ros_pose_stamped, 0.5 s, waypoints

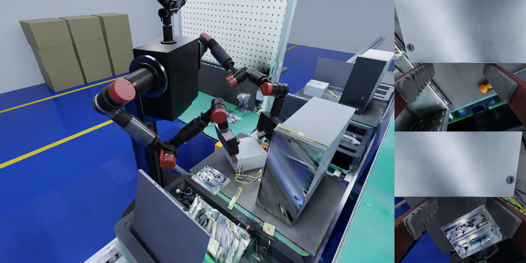R 389 -85 199, 22 18 -96, 64 -77 0, 65. L 520 28 208, -9 -11 -99, -64 77 -3, 66. Base. Camera 539 -849 857, -32 76 -56, 92 39 0
right_pose: {position: {x: 0.3887, y: -0.0855, z: 0.1991}, orientation: {x: -0.931, y: -0.337, z: -0.134, w: 0.048}}
right_gripper: {position: 0.0650}
left_pose: {position: {x: 0.5202, y: 0.0280, z: 0.2082}, orientation: {x: 0.339, y: -0.938, z: 0.035, w: 0.059}}
left_gripper: {position: 0.0658}
base: {forward: 0.0000, left: 0.0000, turn_left: 0.000}

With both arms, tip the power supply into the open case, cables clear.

right_pose: {position: {x: 0.3905, y: -0.0838, z: 0.2040}, orientation: {x: -0.930, y: -0.332, z: -0.150, w: 0.053}}
right_gripper: {position: 0.0640}
left_pose: {position: {x: 0.5170, y: 0.0253, z: 0.2117}, orientation: {x: 0.336, y: -0.938, z: 0.043, w: 0.076}}
left_gripper: {position: 0.0653}
base: {forward: 0.0000, left: 0.0000, turn_left: 0.001}
